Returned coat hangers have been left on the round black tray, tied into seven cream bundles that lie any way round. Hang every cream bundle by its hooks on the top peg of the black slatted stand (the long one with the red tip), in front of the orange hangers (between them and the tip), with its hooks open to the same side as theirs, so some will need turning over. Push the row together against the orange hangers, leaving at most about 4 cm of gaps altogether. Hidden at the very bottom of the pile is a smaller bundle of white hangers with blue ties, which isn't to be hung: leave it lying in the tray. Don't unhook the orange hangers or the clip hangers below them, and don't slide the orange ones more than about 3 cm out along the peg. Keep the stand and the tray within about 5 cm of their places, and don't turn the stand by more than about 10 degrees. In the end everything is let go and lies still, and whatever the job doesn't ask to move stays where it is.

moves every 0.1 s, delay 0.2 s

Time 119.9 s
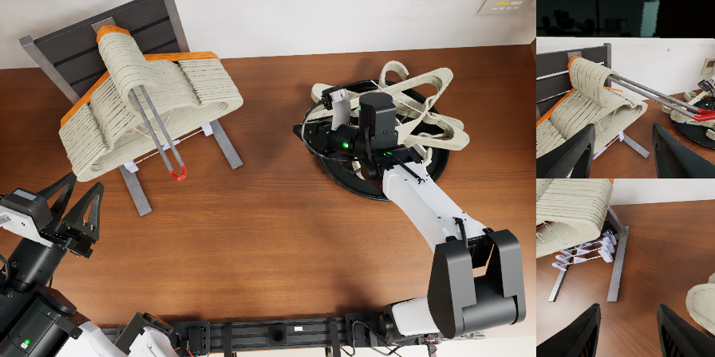C569 R515680351428548550569549553045 L430626300535507593593494465046

R524494500511485489500
R527493503514484488500
R532498500512483486500
R525500501511485489500
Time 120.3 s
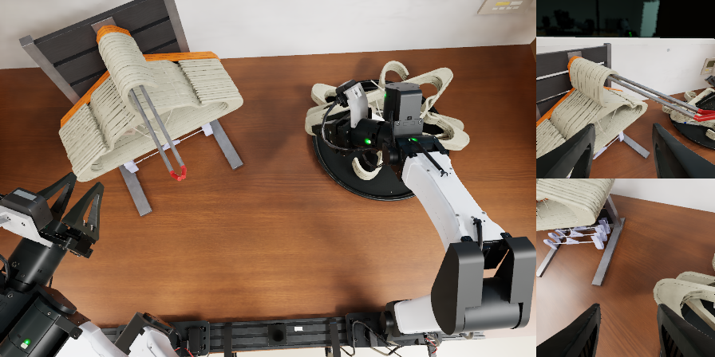C569 R525678351428553545567535565045 L430626300535507593593494465046

R529502504512484488500
R532507501509483487500
R526507503508485490500
R530506505511485489500
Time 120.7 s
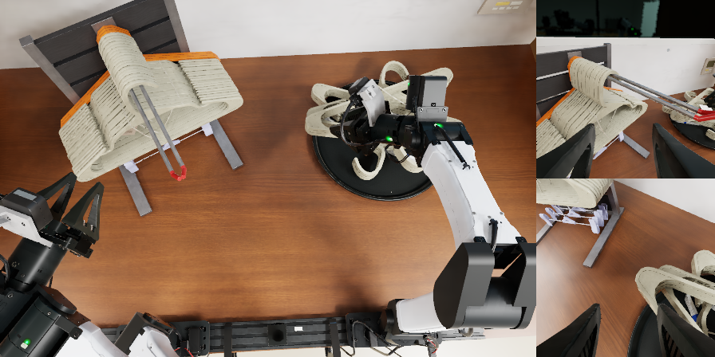C569 R535675349431560540561519577045 L430626300535507593593494465046

R534506502510483488500
R529507503509485490500
R532506504510484489500
R534507501509484488500
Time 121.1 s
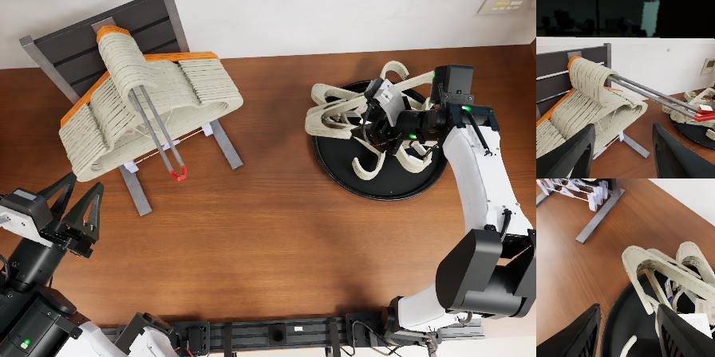C569 R546674349434566537553506584045 L430626300535507593593494465046

R531508503508486490500
R531509504508487490500
R527510502505487491500
R526511502505488492500
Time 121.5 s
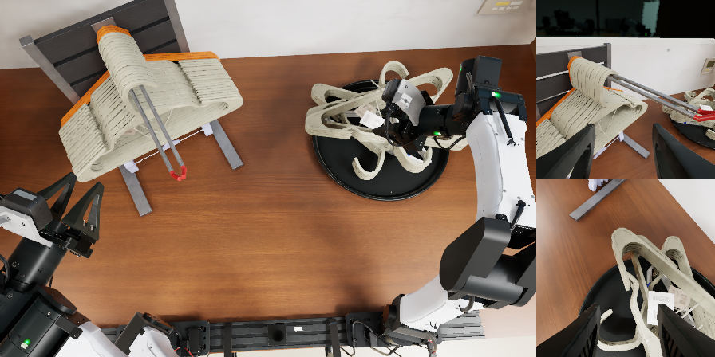C569 R555672348437569535544494590045 L430626300535507593593494465046

R524511503504490493500
R516512502502493496500
R514512502501494497500
R512512501499495498500
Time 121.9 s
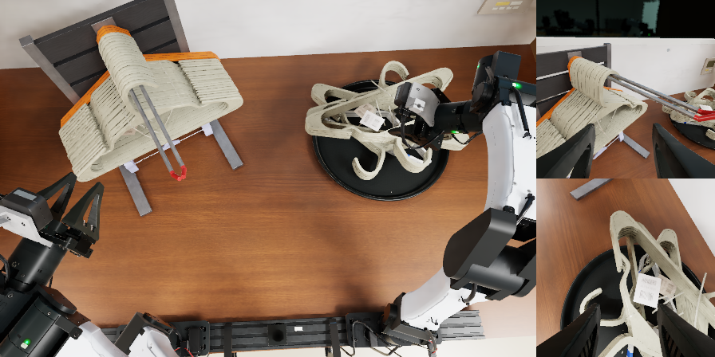C569 R563671348441573533532484593045 L430626300535507593593494465046

R514512501499495498500
R513513502499496498500
R513513502499496498500
R513512501498496499500
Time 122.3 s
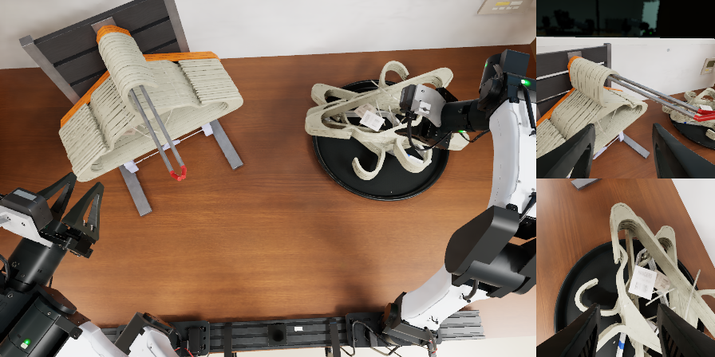C569 R566671348442575533528480594045 L430626300535507593593494465046

R511512501497497500500
R508513502497498501500
R505513502497498501500
R504513502497499502500
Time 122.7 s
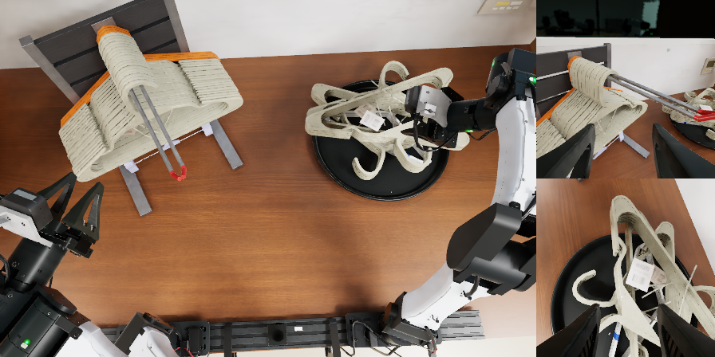C569 R569671348444576533524477594045 L430626300535507593593494465046

R504513502496499502500
R504513501496500502500
R503511501497500502500
R502506500
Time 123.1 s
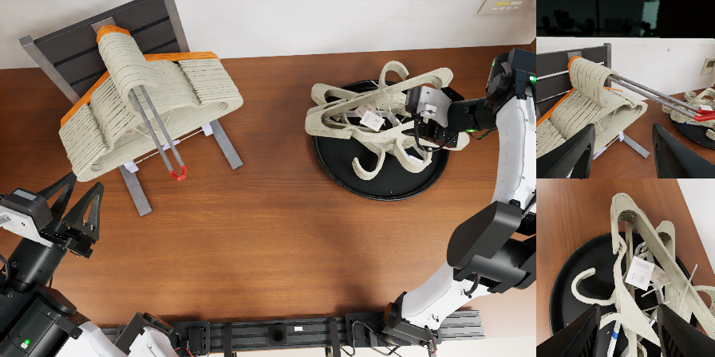C569 R570672348444576532523478595045 L430626300535507593593494465046

R500503500
R499502500
hold
hold
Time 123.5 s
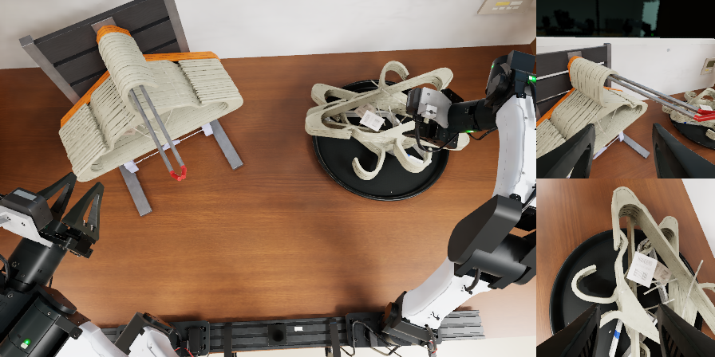C569 R571674348444577531523479595045 L430626300535507593593494465046

hold
R494510503495497500500
R490521507491495499500
R487531512489493497500
R482535513488491495500
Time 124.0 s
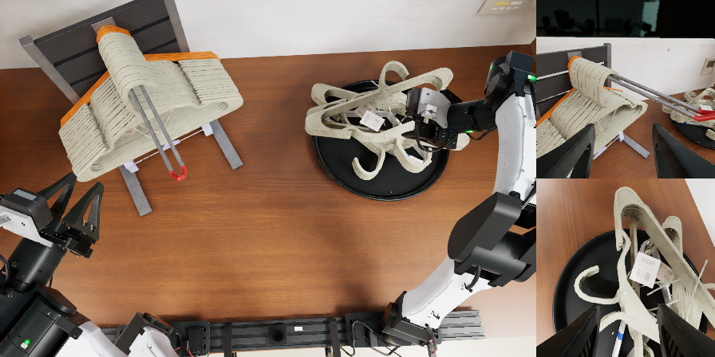C569 R570676348442577527523483596045 L430626300535507593593494465046

R485526510491492495500
R487525509492493494500
R488523507493494494500
R489520506495495495500
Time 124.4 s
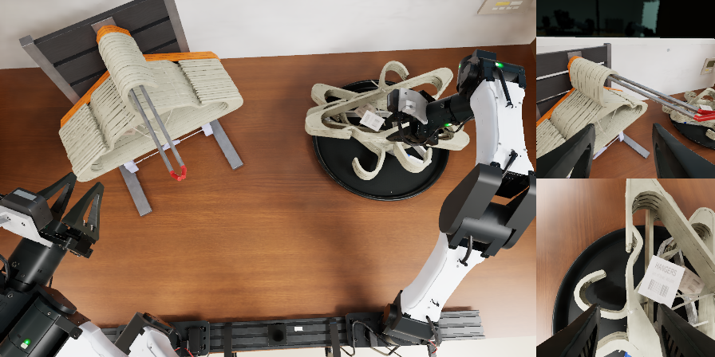C569 R565687352441580511515497599045 L430626300535507593593494465046

R489518503496496496500
R491514503498498496500
R491513503499498496500
R492511501499499497500
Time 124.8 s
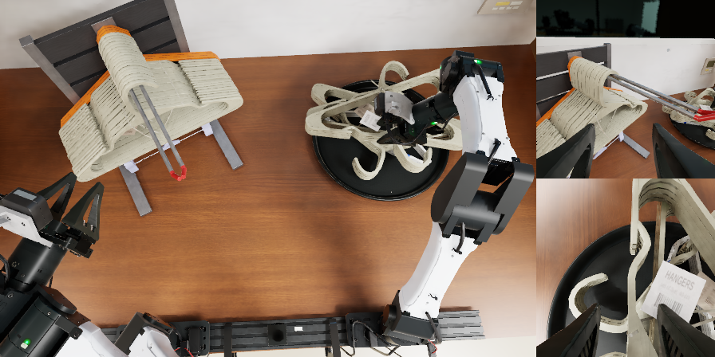C569 R562693353442581503510503599045 L430626300535507593593494465046

R492513498497500498500
R493514498497501498500
R492514498497500498500
R492513498497500498500
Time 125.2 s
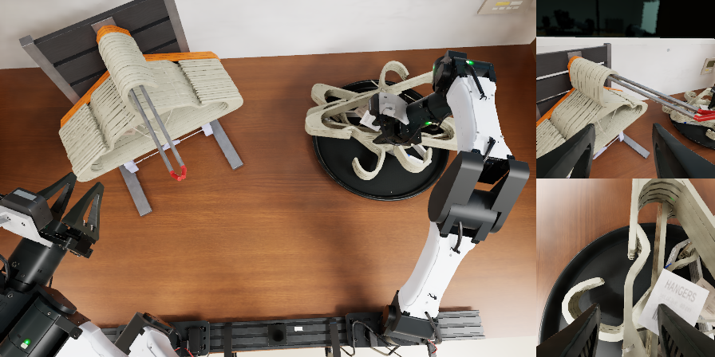C569 R560695354443582504508502600045 L430626300535507593593494465046

R492512498497500498500
R492513498497501498500
R494511497497501498500
R495508497497501498500
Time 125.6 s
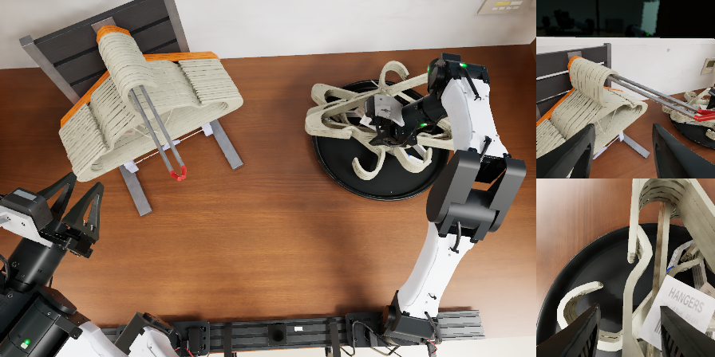C569 R558697354443582503508502600045 L430626300535507593593494465046

R497505497498500498489
R497505498498500498489
R497505498498500498494
R497505498
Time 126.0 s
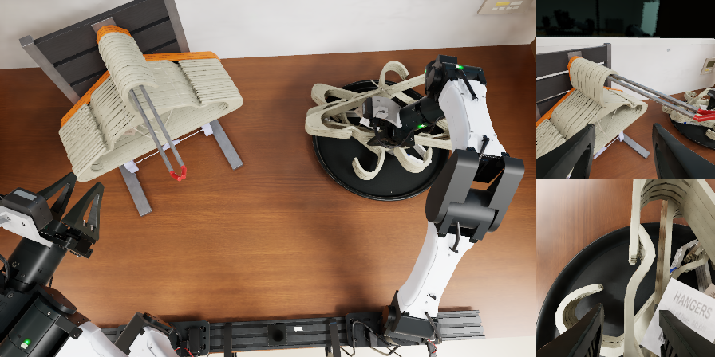C569 R558698354443582503509503600038 L430626300535507593593494465046

R497505498
R499503499
R500501500500501499466
R501501500500500499466
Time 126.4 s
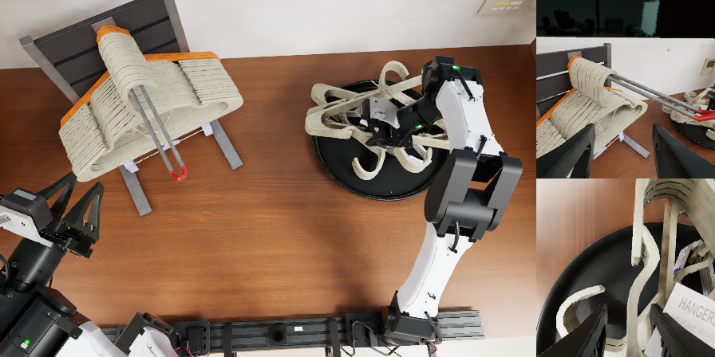C569 R557699353444583502508504600035 L430626300535507593593494465046

R500500499500500500490
hold
hold
hold
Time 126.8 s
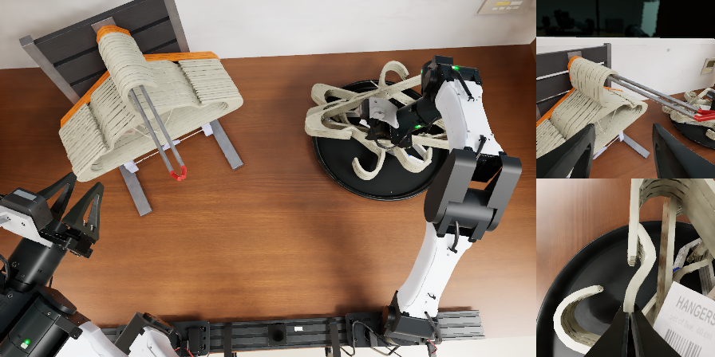C569 R557700354444583502509503600004 L430626300535507593593494465046

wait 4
R500488499 L504504501502502503500
R500476499 L509508502504504506500
R500463500 L515515502505507508500
R500454505502502500497 L520520502506509510500
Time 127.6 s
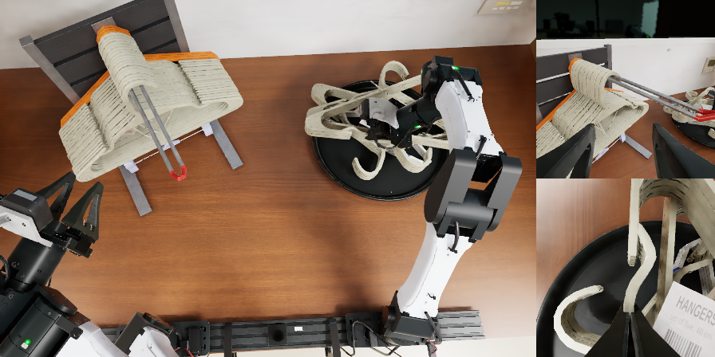C569 R557700354444583502509503600004 L430625300535507593594496465046

R495451510504506502497 L522523503508510512500
R490453509502509504497 L524524503510510514500
R481453502498514507497 L523526504511510514500
R473449499496517509497 L522526504511509514500
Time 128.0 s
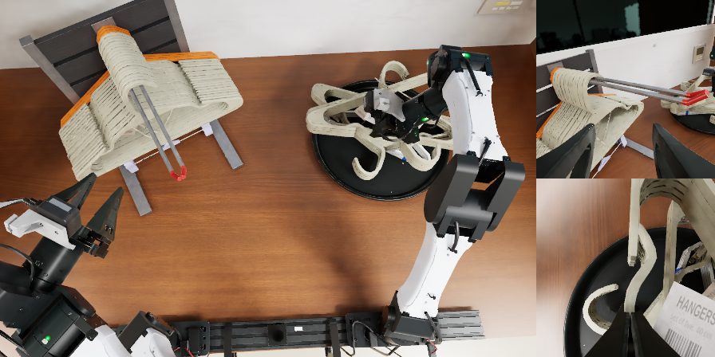C569 R557690350445583497512511599004 L438630300546503589588514454046

R477453500499514509497 L514520504507505509500
R473447497499514509497 L514518503507504509500
R470444495499515510497 L516518503510505511500
R471448495499514509497 L514518503509504510500
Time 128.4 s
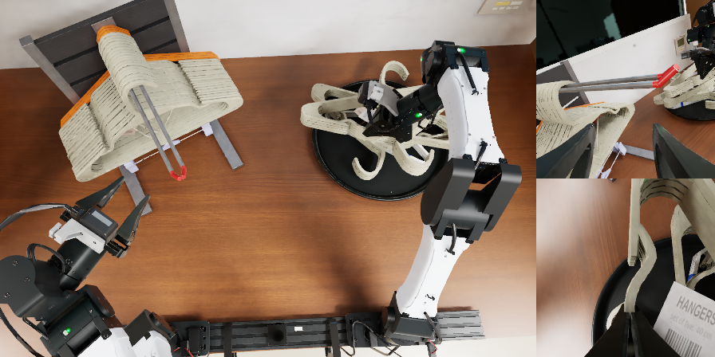C569 R551685349441581495524523594004 L445637301556500583579531447046

R468447492497515510497 L514519504509504510500
R466449489495516511497 L516519504511505511500
R471456490495514510497 L514517503510504509500
R469455488493514511497 L515518503511504509500
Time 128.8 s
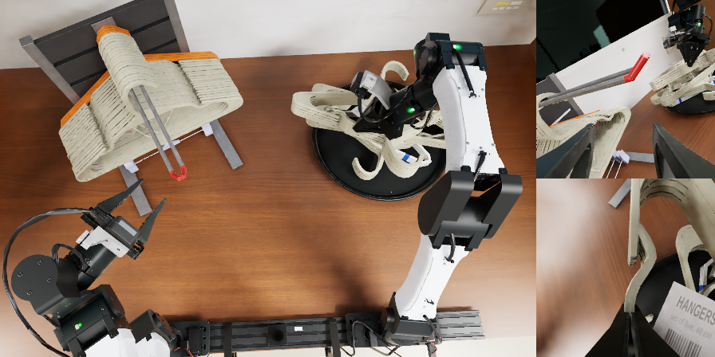C569 R543676346437578497535532588003 L451641301563498578570546445046

R467453488492515512497 L517519503512505510500
R471457489494513511497 L514517504510504508500
R468455488493514513497 L515518505511504509500
R466454487491515514497 L519519505512505510500
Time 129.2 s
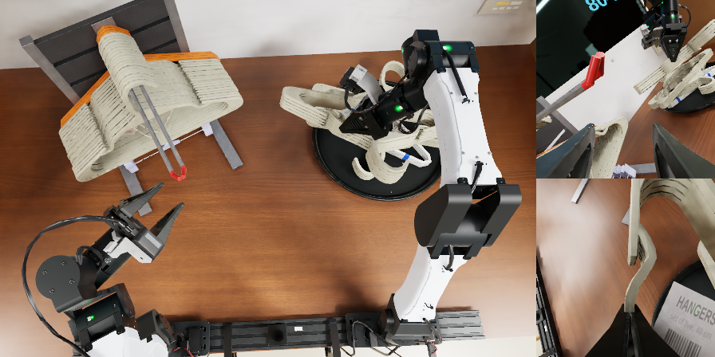C569 R534669342433574496544545578003 L458646300570495571559561447046

R473460489493512512497 L514517505509504508500
R472459487491512513497 L515516505511504508500
R470458487489513514497 L520516504514505510500
R466456485486514516497 L526519502515507511500
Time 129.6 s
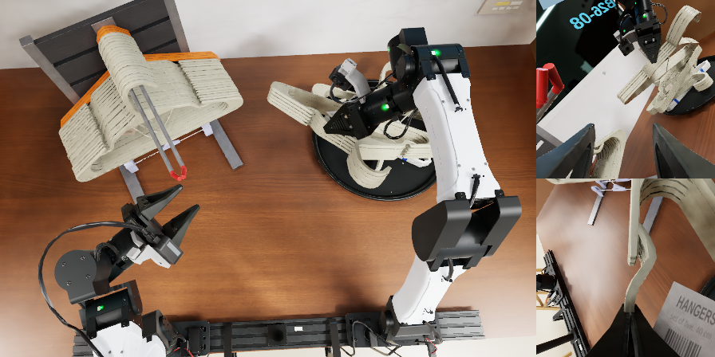C569 R525663339427569497550557565003 L464649300576493564548573451046

R464455483484514517497 L526518502517506511500
R466456483483513518497 L526517501519506511500
R468457483481513519497 L526517501519506511500
R470457481480512519497 L527516500519506511500
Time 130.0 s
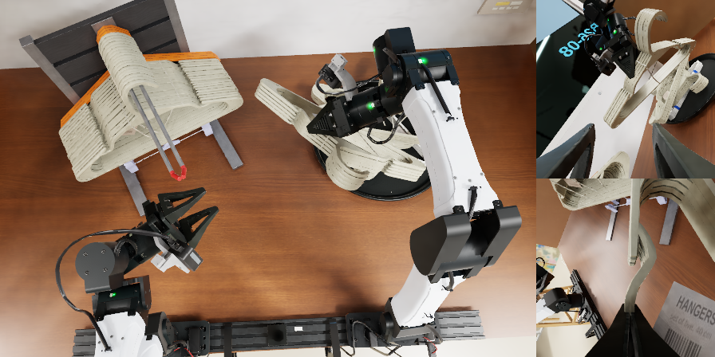C569 R516657336421561497552570549003 L474653299584491553534585460046

R472457479478511519497 L527515498520506510500
R474454477478511519497 L527515496521506510500
R475453475477510518497 L526516496520507510500
R478452473476509517497 L526516496521507509500
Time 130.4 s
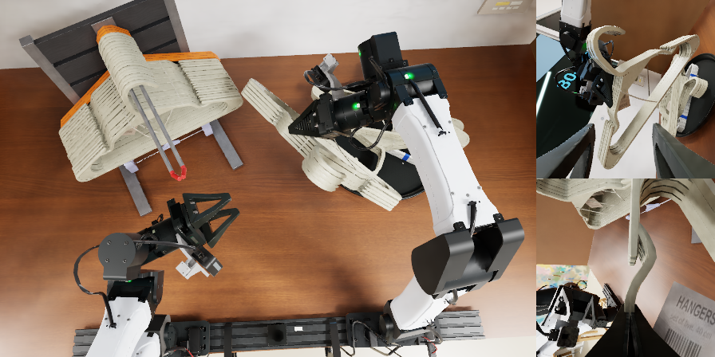C569 R507653334414551497548582530003 L482656298590490542523594474046

R480453472475508517497 L527514495523507509500
R484456474478507515497 L527514494523507508500
R488460476480505513497 L525511495523506507500
R493466480485503510497 L517507499518504505500
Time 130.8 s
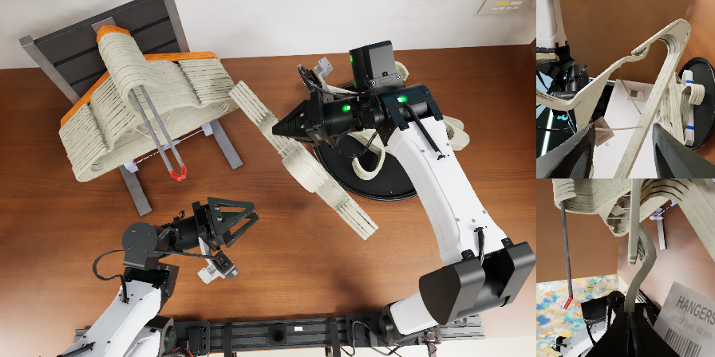C569 R499645329407538499538593505003 L493663296596492528511599493046

R497471485491501508497 L515503500516503504500
R498475488496499506497 L514500500515503503500
R499476490500498506497 L514499500515503502500
R499475490502497506497 L512498502513503502500
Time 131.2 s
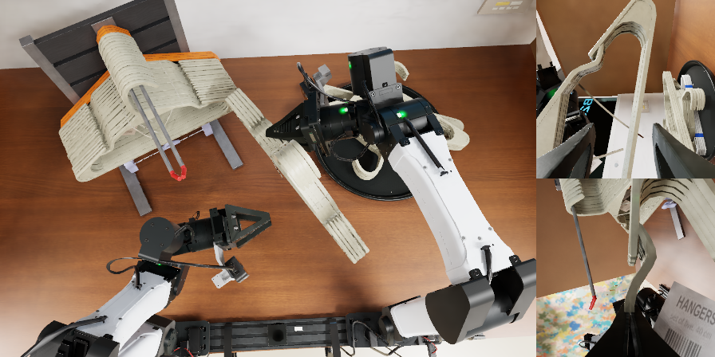C569 R497642326405532499532594487003 L498668293598494520505600508046

R499476490503497506497 L509497503510501501500
R499475490504497506497 L509496502509501501500
R500477491504497505497 L509499501508502501500
R500483494503498503497 L510499502509502501500
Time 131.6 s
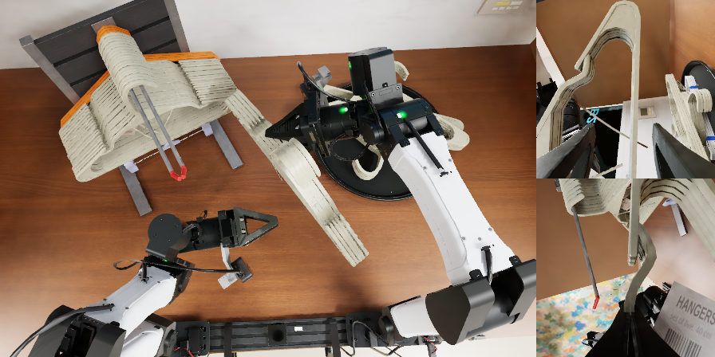C569 R497641326405531499531594485003 L501669292599494516503598518046

R499490498502499502497 L510499502509502501500
R500494500 L508496502508502500500
R500496501 L506495502506501500500
R500496501 L504495502504500499500
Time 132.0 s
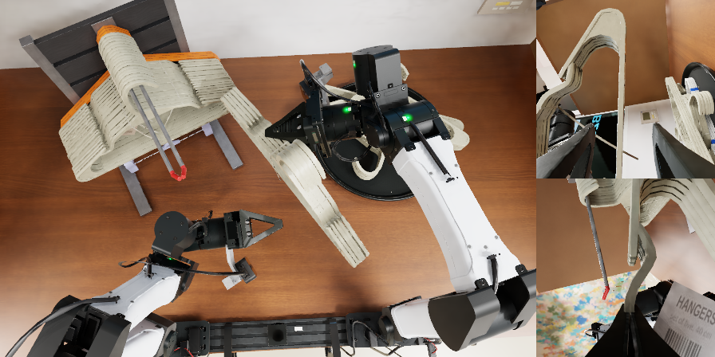C569 R497637324404528497528595488003 L504671292599495513501597523046

R500497501 L504495502
L503495502
L503496503
L502496503
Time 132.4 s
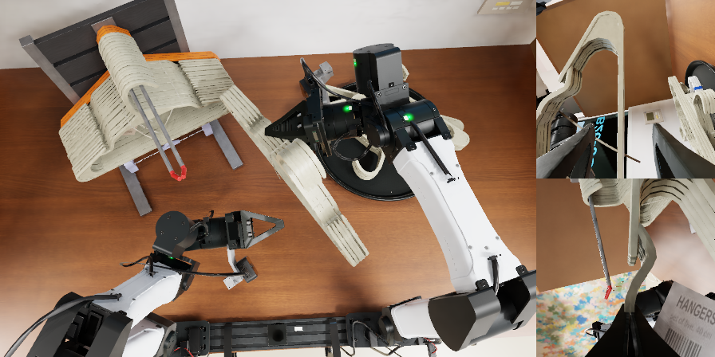C569 R496636324404527497527595488003 L504670292599495512502596526046

L502497503
L501499502
hold
hold
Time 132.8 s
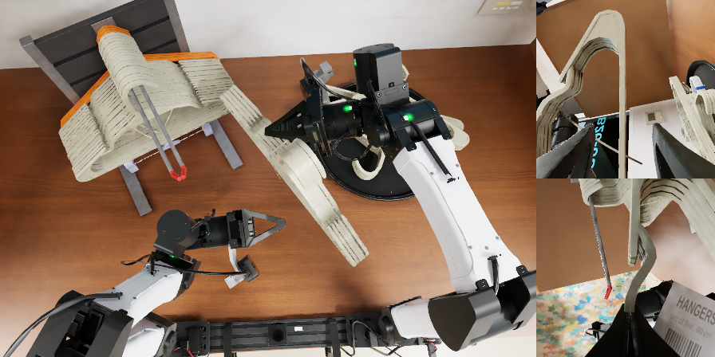C569 R496636324404527497527595488003 L505670292599494512502596527046

hold
hold
L511498502
L522497504501500498500
L529497507502499498500
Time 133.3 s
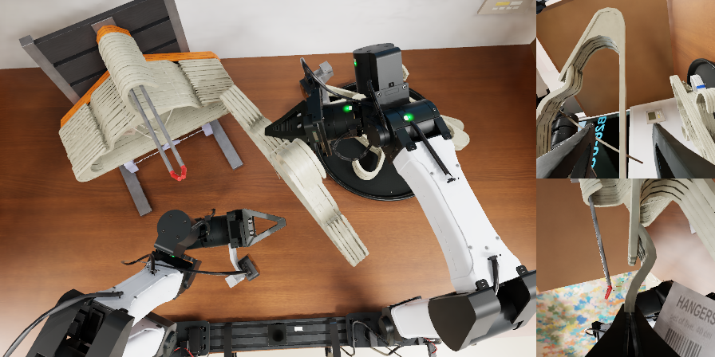C569 R496636324404527497527595488003 L505669292599494512502596528046

L527499510500497498500
L519498509500496498500
L515498508500496499500
L514499507
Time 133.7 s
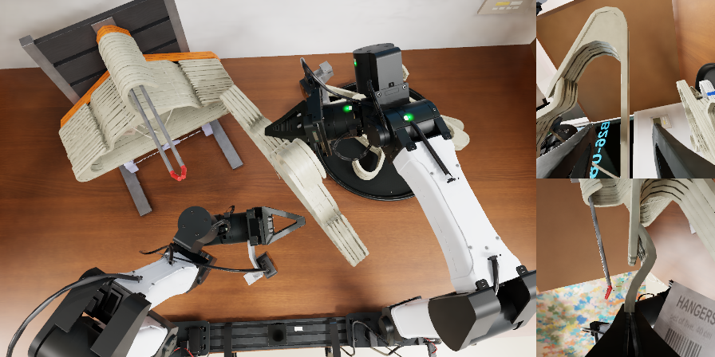C569 R496636324404527497527595488003 L514669293599492510505595530046

L514499506
L509502505
L507503504
L507503503
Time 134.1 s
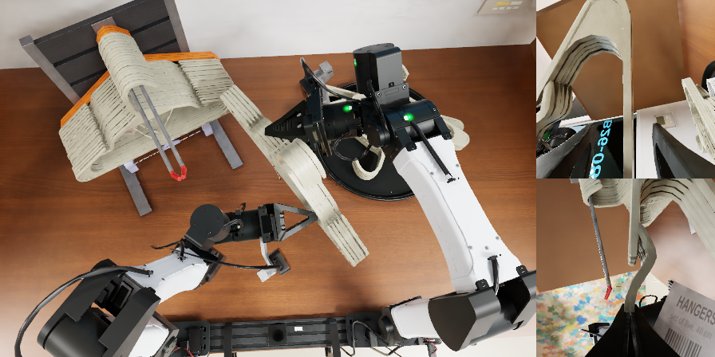C569 R496636324404527497527595489003 L519667295599490512506595531046

L509503502
L509502503
L509503503
L507502503
